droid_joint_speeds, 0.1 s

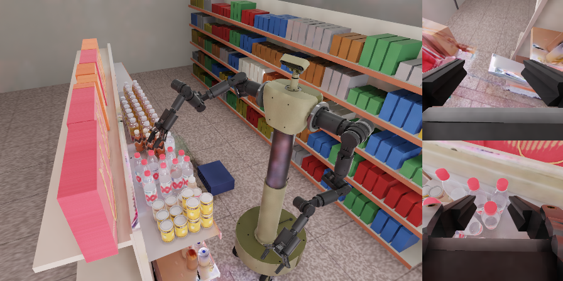R joints -24 72 72 -79 23 94 12, 777 -332 269, 71 2 -71, 3 -100 1, 50. L joints -79 -91 105 -100 18 44 -22, 591 398 -146, 73 -2 -68, 1 -100 3, 78. Torso joints 433. Base. Camera 1263 792 1096, -51 -65 -56, -78 62 0

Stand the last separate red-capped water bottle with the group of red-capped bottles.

[-0.01, 0.00, -0.01, 0.00, 0.00, 0.00, 0.00, 0.33, 0.00, 0.00, 0.00, 0.00, 0.00, 0.00, 0.00, 0.00, 0.000, 0.000, 0.000, 0.00]
